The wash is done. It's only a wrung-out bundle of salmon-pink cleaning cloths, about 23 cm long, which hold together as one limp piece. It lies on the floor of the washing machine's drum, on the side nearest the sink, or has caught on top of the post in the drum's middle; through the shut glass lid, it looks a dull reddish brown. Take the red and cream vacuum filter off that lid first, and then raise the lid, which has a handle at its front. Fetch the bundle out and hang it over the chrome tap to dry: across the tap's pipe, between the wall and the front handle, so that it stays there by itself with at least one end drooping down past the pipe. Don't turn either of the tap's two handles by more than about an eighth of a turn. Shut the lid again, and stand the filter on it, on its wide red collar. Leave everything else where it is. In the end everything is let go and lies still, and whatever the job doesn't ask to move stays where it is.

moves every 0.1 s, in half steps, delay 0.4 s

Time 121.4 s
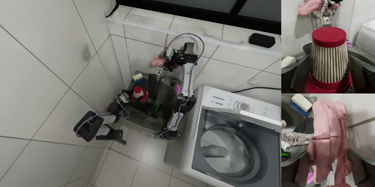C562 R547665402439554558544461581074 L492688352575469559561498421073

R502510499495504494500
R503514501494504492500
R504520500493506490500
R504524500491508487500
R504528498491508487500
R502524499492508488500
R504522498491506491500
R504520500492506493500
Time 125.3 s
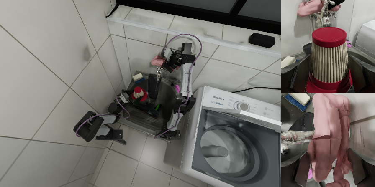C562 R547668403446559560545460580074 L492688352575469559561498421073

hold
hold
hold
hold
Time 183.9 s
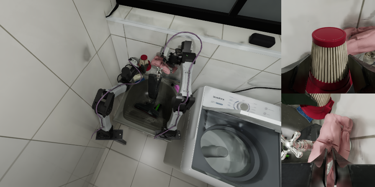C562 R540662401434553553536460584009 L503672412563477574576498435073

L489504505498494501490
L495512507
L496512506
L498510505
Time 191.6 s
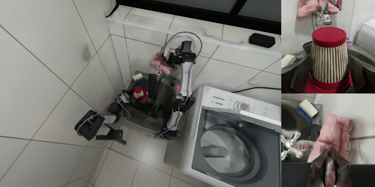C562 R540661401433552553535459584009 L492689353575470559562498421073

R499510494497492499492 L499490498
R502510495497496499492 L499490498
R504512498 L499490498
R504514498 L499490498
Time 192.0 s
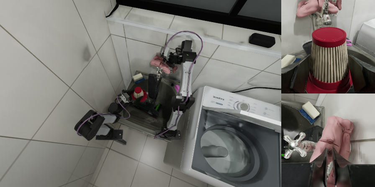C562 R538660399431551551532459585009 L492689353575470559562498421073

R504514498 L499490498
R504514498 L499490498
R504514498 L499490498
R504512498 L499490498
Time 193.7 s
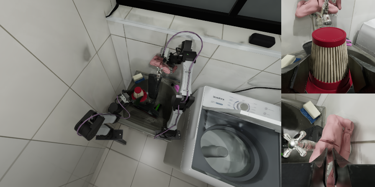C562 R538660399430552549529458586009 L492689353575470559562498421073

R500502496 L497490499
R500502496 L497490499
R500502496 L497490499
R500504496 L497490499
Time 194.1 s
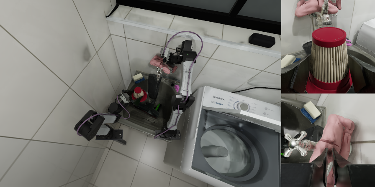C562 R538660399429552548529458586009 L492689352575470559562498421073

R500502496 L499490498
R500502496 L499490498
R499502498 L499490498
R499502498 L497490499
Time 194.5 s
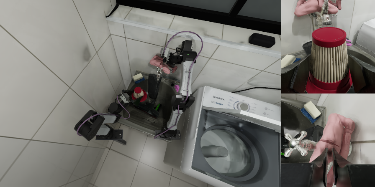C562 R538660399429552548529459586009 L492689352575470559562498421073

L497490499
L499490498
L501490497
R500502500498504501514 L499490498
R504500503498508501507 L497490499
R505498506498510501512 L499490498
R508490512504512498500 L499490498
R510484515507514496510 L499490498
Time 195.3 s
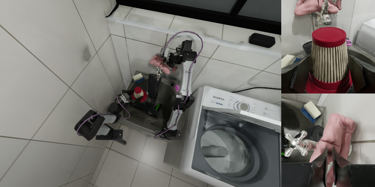C562 R538660399429552548529459586009 L492689352575470559562498421073

R512482519509516495507 L499490498
R510478520512512494500 L499490498
R509472518516510492500 L499490498
R509470518520506490500 L499490498
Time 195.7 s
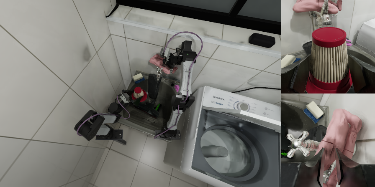C562 R538662398430553547532464588022 L492689352575470559562498421073

R509470518520506490500 L499490498
R509470518521506489500 L499490498
R509470518521506489500 L499490498
R507468519520504490500 L499490498
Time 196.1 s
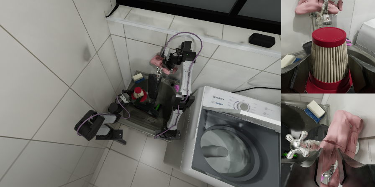C562 R539664398431554548536469588028 L492689352575470559562498421073

R508470521519502493500 L499490498
R506472521518500495500 L499492498
R506474520518500495500 L499492498
R506474520519500497500 L500492500
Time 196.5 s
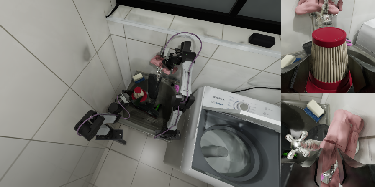C562 R539664398432555549537468587028 L492689352575470559562498421073

R504476516517500498500 L500492500
R502480513513498498500 L499492498
R501488506506498499500 L498492501
R501496502 L500492500
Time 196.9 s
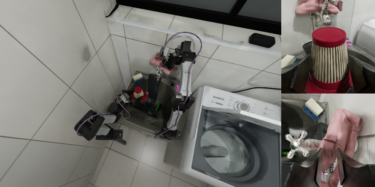C562 R539663398434556550537466587028 L492689352575470559562498421073

R500500500 L499492498
R498506501 L499492498
R497506499 L500492500
R497506499 L499492498
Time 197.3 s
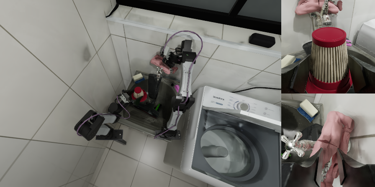C562 R540660400435553554537460584028 L492689352575470559562498421073

R497508499 L499492498
R497510499 L498492501
R497510499 L499492498
R497510499 L499492498
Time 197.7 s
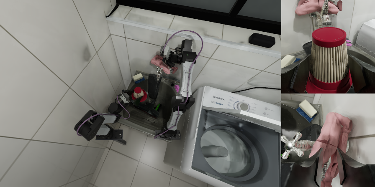C562 R540659400435553554537459584028 L492689352575470559562498421073

R499510498 L499492498
R497510499 L499492498
R499506498 L499492498
R497504499 L499492498
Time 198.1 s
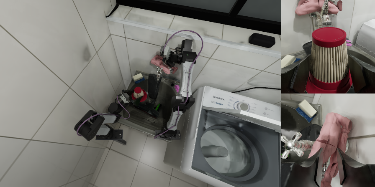C562 R540659400435553554536459584028 L492689352575470559562498421073

L500492500
L499492498
L499492498
L499492498
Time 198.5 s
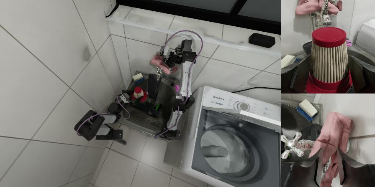C562 R540660400435553554536460584028 L492689352575470559562498421073

L499492498
L499492498
L499492498
R501492506500506500500 L499492498
R504484512500512500500 L499492498
R502484517500512500472 L500492500
R501486520500512500472 L499492498
R500494522499510498487 L499492498
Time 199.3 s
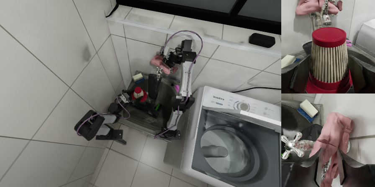C562 R540660400434553553536460584028 L492689352575470559562498421073

R503498519499508498500 L500492500
R505500513498508496500 L498492501
R505500506498508496500 L498492501
R505496502500508496500 L499492498
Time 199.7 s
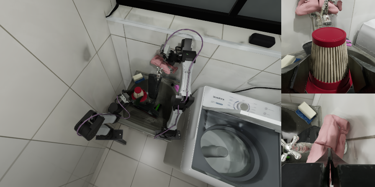C562 R539658402434552555539461583000 L492689352575470559562498421073

R505496502500506496500 L501492497
R505496502500506496500 L499492498
R504496503501506497500 L498492501
R503496501 L499492498
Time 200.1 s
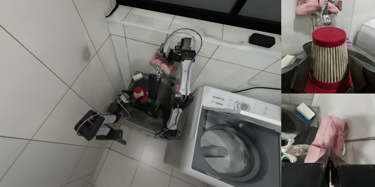C562 R539658404434552555539461583000 L492689352575470559562498421073

L499492498
R501496502 L499492498
R501496502 L499492498
R500494500 L499492498
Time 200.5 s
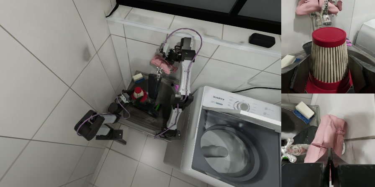C562 R540658404436553556540461583000 L492689352575470559562498421073

R500496500 L499492498
R500494500 L499492498
R499492498 L499492498
R499488498 L499492498
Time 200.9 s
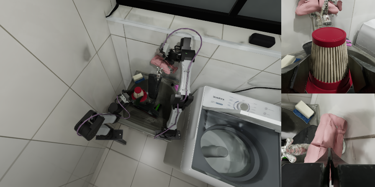C562 R540659404437553556541462583000 L492689352575470559562498421073

R498488496 L499492498
R498490496 L499492498
R498490496 L499492498
R498494496 L499492498
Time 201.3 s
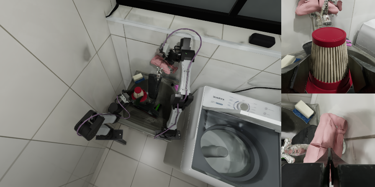C562 R540659405437554556541462583000 L492689352575470559562498421073

L499492498
L498492501
L499492498
L499492498
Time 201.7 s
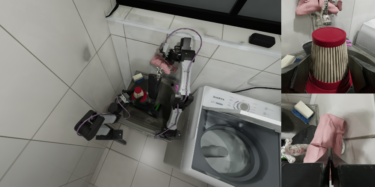C562 R540658404437553557541461582000 L492689352575470559562498421073

L499492498
L498492501
L499492498
L499492498
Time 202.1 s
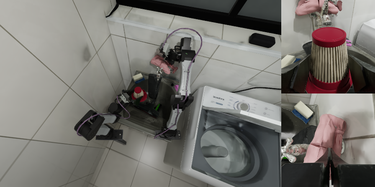C562 R540658404437553557541460582000 L492689352575470559562498421073

R500508500 L499492498
R500514500 L499492498
R500512500 L499492498
R499508503 L499492498
R500506504 L499492498
R499506503 L499492498
R499510503 L499492498
R499516503 L499492498
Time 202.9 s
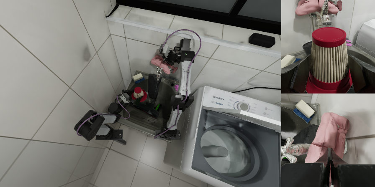C562 R540660404437554556541462583000 L492689352575470559562498421073

R501516502 L499492498
R500520500 L499492498
R500524500 L499492498
R500524500 L499492498
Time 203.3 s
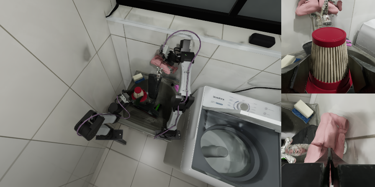C562 R540661404437553557541460582000 L492689352575470559562498421073

R500522500493500499500 L499492498
R500522500493500499500 L499492498
R502522499493500499500 L499492498
R500522500493500499500 L497492499
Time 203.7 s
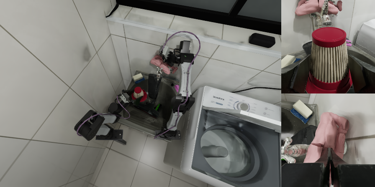C562 R540661404437551559541458581000 L492689352575470559562498421073

R502522499491500500500 L497492499
R502520499493500499500 L499492498
R502520499493500499500 L501492497
R502520499493500499500 L499492498
R502518499493500499500 L497492499
R502520499493500499500 L499492498
R502518499493500499500 L499492498
R503516501494500501500 L499492498
R501516502494500501500 L498492501
R500514500 L499490498
R502510499 L499490498
R502508499 L499490498
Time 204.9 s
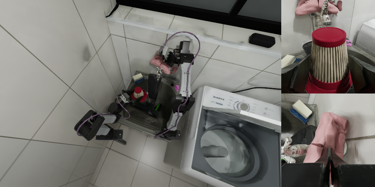C562 R540662404437551558541458581000 L492689352575470559562498421073

R502508499 L499490498
R502506499 L499488498
R504502498 L499490498
R503500496 L499490498
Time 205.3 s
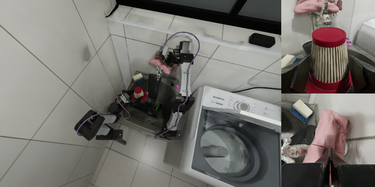C562 R539663405437552558540458581000 L492689352575470559562498421073

L499490498
L499490498
L499490498
L499490498
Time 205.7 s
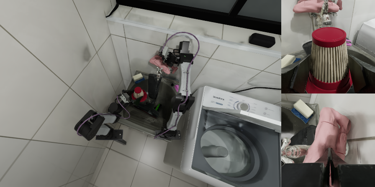C562 R539664405436552557540459582000 L492689352575470559562498421073

L499490498
L499490498
L499490498
L499490498
L499490498
L499490498
L499490498
L497490499
L499490498
L499490498
R503486496 L499490498
R504472495 L497490499
R506462495501504502514 L499490498
R507454496505506506506 L499490498
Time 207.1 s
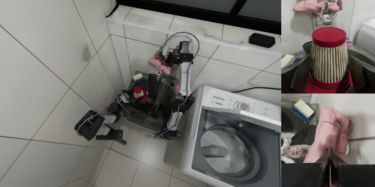C562 R539664404436552557540460582000 L492689352575470559562498421073

R516446492509516518507 L499490498
R520440486508524529500 L499490498
R527430482512532537511 L499490498
R528416481515536542509 L499490498
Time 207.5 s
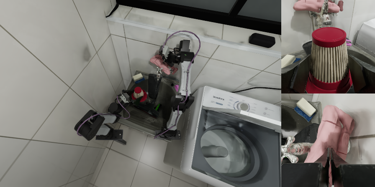C562 R540662403438555556541463583005 L492689352575470559562498421073

R535408476517538543514 L499490498
R550406470519538542509 L499488498
R554398466523532536514 L499490498
R553392459525522528509 L499490498
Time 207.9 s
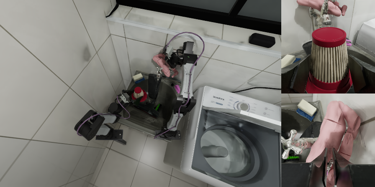C562 R544662399440553560556473579012 L492689352575470559562498421073

R547390456527514522505 L499488498
R524406468528504515500 L499490498
R522410460525502514509 L499490498
R525406452526502511509 L499490498
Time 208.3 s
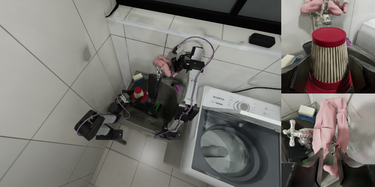C562 R557659390449548572579492561031 L492689352575470559562498421073

R539400440526506511505 L497490499
R552404451528516497500 L497490499
R551414467529520483500 L499490498
R554424482529524469500 L501490497
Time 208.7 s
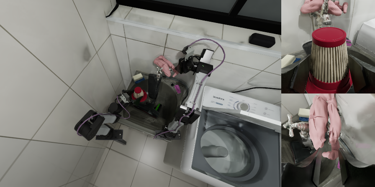C562 R564657385451546574584501554037 L492689352575470559562498421073

R569430490527530460500 L499490498
R585432490526538455500 L497490499
R596432494526540453500 L499490498
R599426492526542451500 L499490498
